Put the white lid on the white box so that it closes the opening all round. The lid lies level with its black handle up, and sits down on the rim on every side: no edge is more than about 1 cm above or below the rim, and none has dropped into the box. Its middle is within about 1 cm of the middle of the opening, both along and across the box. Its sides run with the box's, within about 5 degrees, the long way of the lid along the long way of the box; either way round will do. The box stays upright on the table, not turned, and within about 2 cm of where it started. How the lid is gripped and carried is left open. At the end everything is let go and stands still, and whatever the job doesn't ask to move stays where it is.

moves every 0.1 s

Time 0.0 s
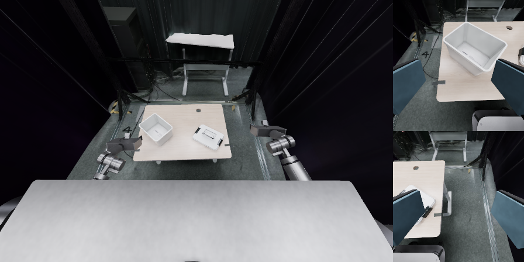C558 R600671366501568573600500498082e604632250 L401684353501568573600499499083e395635236 E500558

B504502506
L501498502 B509505510
L501498502 B513507515
B516509516
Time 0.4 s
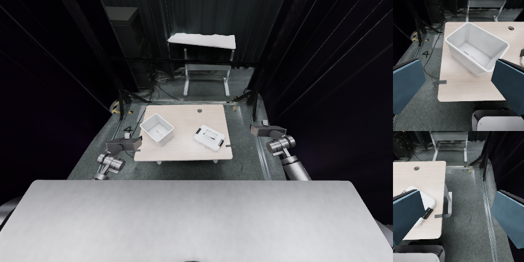C558 R601671365501568573600500498082e604632249 L401684352501568573600499499083e395635236 E500558

B516509517
B516509518
B516509518
B516509518
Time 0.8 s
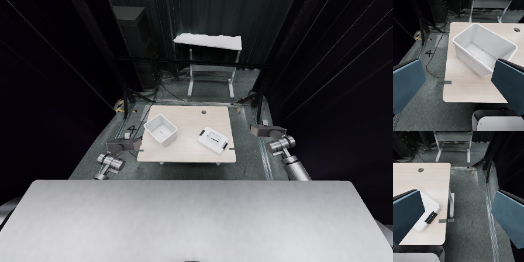C558 R601671365501568573600500498082e604632250 L401684352501568573600499499083e395635236 E500558

B517509518
B517509518
B517509518
B517509518
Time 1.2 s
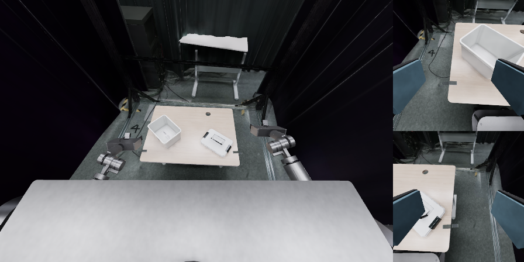C558 R601671365501568573600500498082e604632249 L401684352501568574600499499083e395635236 E500558

B516509518
B516509518
B516509517
B516509517
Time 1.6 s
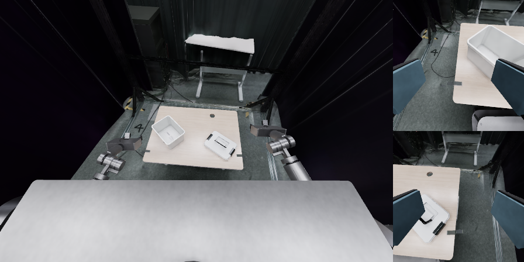C558 R601671365501568573600500498082e604632249 L401684352501568574600499499083e395635236 E500558

B517509518
B517509518
B517509518
B517509518
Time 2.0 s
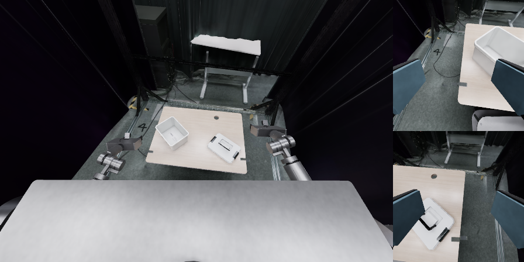C558 R601671365501568573600500498082e604632249 L401684352501568574600499499083e395635236 E500558

B516509518
B516509518
B516509518
B516509518
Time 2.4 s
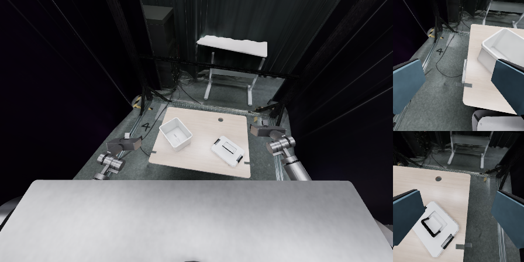C558 R601671365501568573600500498082e604632249 L401684352501568574600499499083e395635236 E500558

B517509517
B517509517
B517509517
B517509518
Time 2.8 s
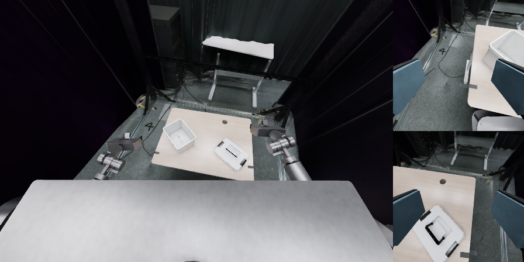C558 R601671365501568573600500498082e604632249 L401684352501568574600499499083e395635236 E500558

B516509518
B516509518
B516509518
B517509518
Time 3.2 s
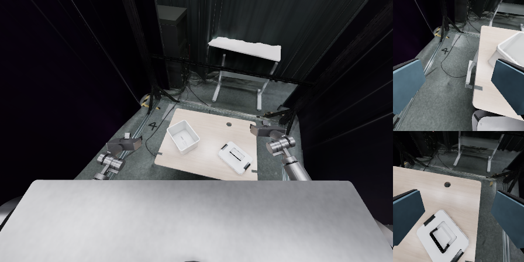C558 R601671365501568573600500498082e604632250 L401684352501568574600499499083e395635236 E500558

B517509518
B517509518
B517509518
B516509518
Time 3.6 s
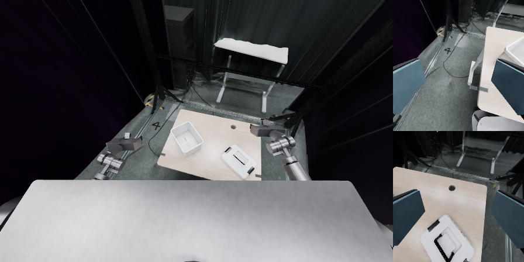C558 R601671365501568573600500498082e604632249 L401684352501568574600499499083e395635236 E500558

B516509518
B516509518
B517509517
B517509517
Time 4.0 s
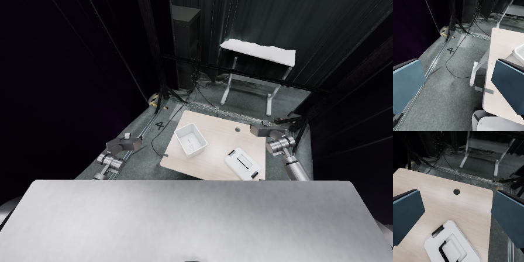C558 R601671365501568573600500498082e604632249 L401684352501568574600499499083e395635236 E500558

B517509517
B517509518
B517509518
B516509518
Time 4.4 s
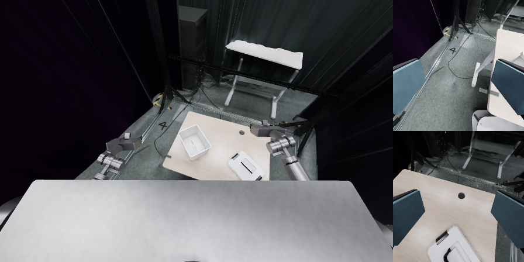C558 R601671365501568573600500498082e604632249 L401684353501568574600499499083e395635236 E500558

B516509518
B516509518
B517508518
B517508518
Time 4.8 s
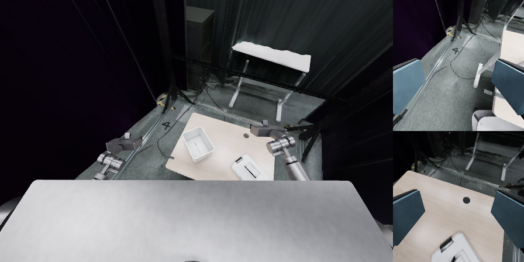C558 R601671365501568573600500498082e604632249 L401684353501568574600499499083e395635236 E500558

B517508518
B517509518
B517509517
B517509518
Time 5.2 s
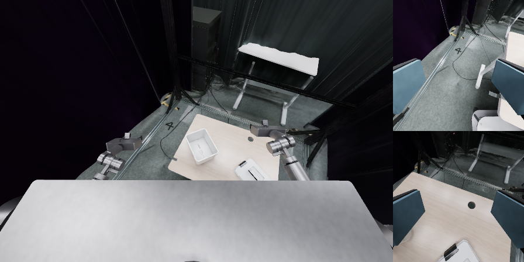C558 R601671365501568573600500498082e604632249 L401684353501568574600499499083e395635236 E500558

B517509518
B516509518
B516509518
B516509518
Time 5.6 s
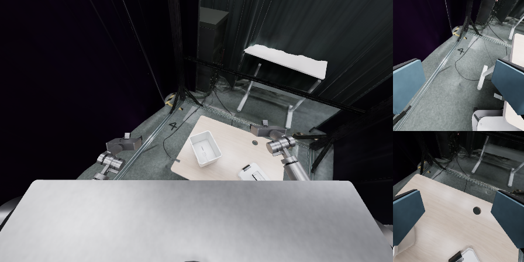C558 R601671365501568573600500498082e604632250 L401684353501568574600499499083e395635236 E500558

B517509517
B517508517
B517508518
B517508518
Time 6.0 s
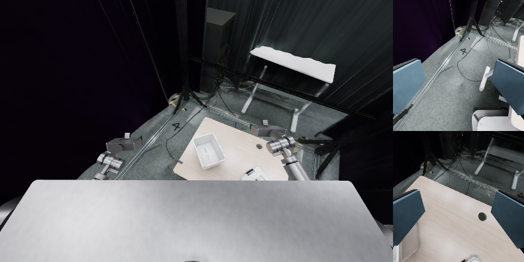C558 R601671365501568573600500498082e604632249 L401684353501568574600499499083e395635236 E500558

B516509518
B517509518
B517509518
B517509518
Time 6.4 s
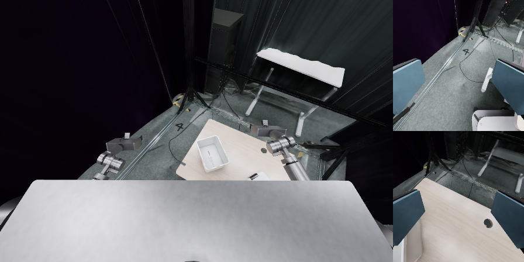C558 R601671365501568573600500498082e604632249 L401684353501568574600499499083e395635236 E500558

B512506513
B508504507
hold
hold
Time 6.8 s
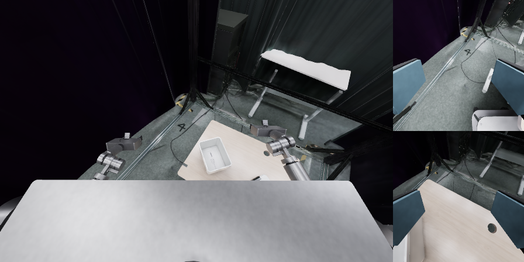C558 R601671365501568573600500498082e604632249 L401684353501568574600499499083e395635236 E500558

hold
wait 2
R503505495499499499500e504500496
R510517482498497497500e517500484
R518532463495495494500e532498470
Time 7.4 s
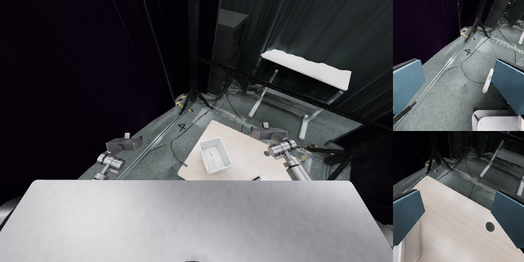C558 R603675360501569572600497501082e610631244 L401684353501568574600499499083e395635236 E500558

R524546442491492492500e544493458
R525555422488488492500e553485449
R525559403485486493500e557475446
R524558388481485494500e557465448
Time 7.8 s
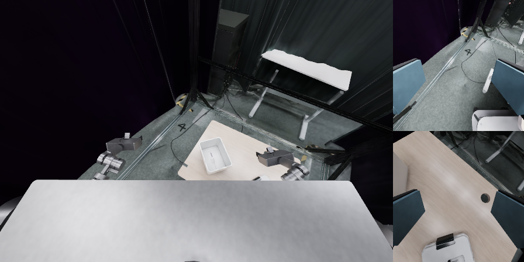C558 R612699324496582557597490522082e631623224 L401684353501568574600499499083e395635236 E500558

R522551379479485496500e552458456
R521539379479487498500e546455465
R519527389480490499500e537458475
R516515412484492499500e527466484
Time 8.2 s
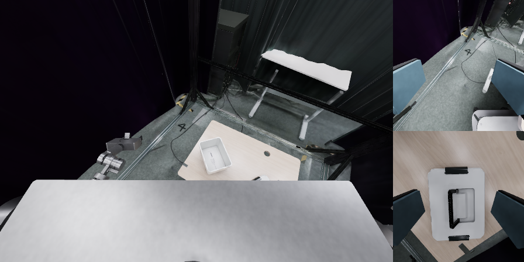C558 R618713280490594532592496540082e648607210 L401684353501568574600499499083e395635236 E500558

R510507446490495499500e515479492
R504502480497498500500e505492497
R501500497
hold
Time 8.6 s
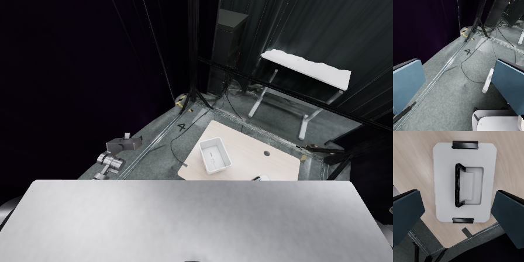C558 R621715266489597524590500544082e652602208 L401684353501568574600499499083e395635236 E500558

hold
hold
R499506500499501500500e497504502
R498519501e491513507
R496533503498501499500e485522512
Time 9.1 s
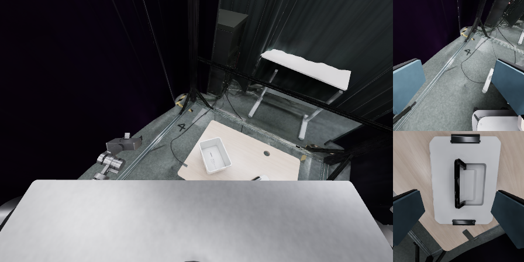C558 R621721266490597522590500543082e650605210 L401684353501568574600499499083e395635236 E500558

R495540506e479527518
R493538510499500500500e478526520
R493531510e481522519
R495518508500500499500e487513513
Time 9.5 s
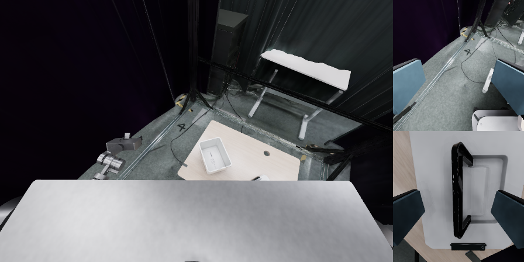C558 R619735269491598520591500542082e642615217 L401684353501568574600499499083e395635236 E500558

R498506504e495505505
R499501501
hold
hold
hold
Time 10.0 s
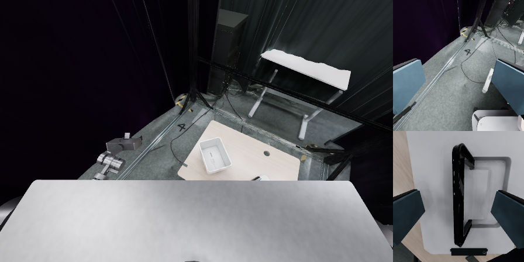C558 R618736270491598520590500543082e641616218 L401684353501568574600499499083e395635236 E500558

R500500500500500500460
R500500500500500500460
R500500501500500500460
R500500500500500500460
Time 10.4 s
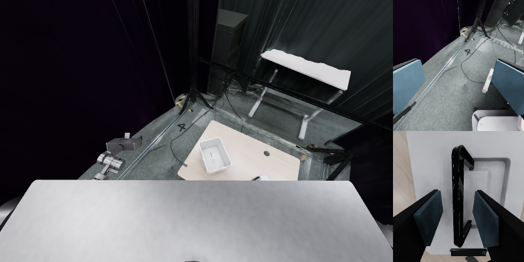C558 R618736270491597520590499543037e641616218 L401684353501568574600499499083e395635236 E500558

R500500500500500500464
R500501500499500500482
R500500500500500500491
R500500500500500500491
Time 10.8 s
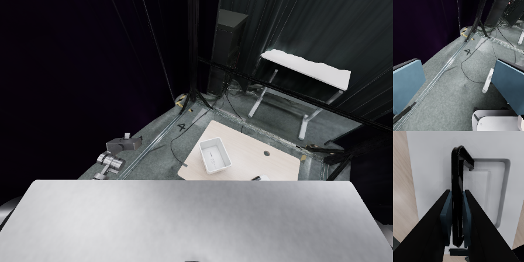C558 R618736270491598520590500543010e641616218 L401684353501568574600499499083e395635236 E500558

R500500500500500500491
R499488502
R497478502
R491465508
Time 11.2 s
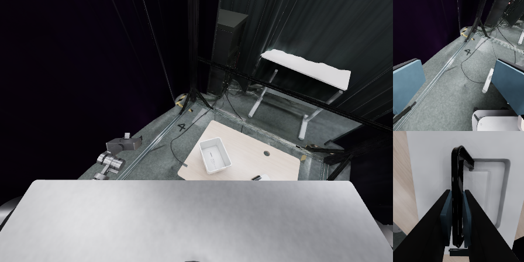C558 R616729271491598520590500543010e644613218 L401684353501568574600499499083e395635236 E500558

R485455512e522481507
R481454514e520484512
R480455516
R477456518
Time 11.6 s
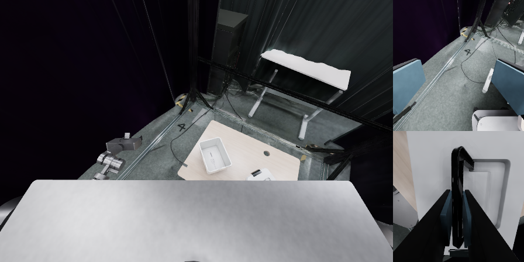C558 R608709277492598520590499543010e651608221 L401684353501568574600499499083e395635236 E500558

R476457519
R474458520
R473458521
R472458522
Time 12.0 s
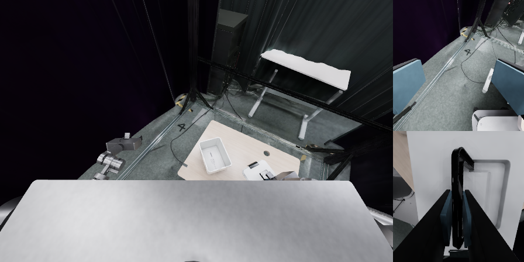C558 R598691285492598520591499542010e649610229 L401684353501568574600499499083e395635236 E500558

R472459522
R471459522
R471459523
R483477514
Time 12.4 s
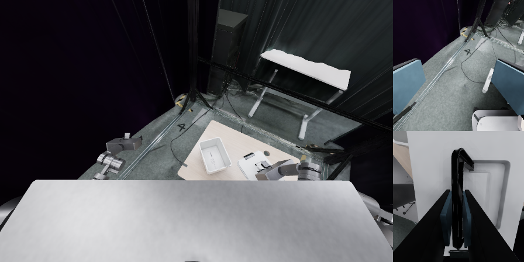C558 R588676293492598519591499542010e643616241 L401684353501568574600499499083e395635236 E500558

R494494505e493505502
Re496504497
hold
hold
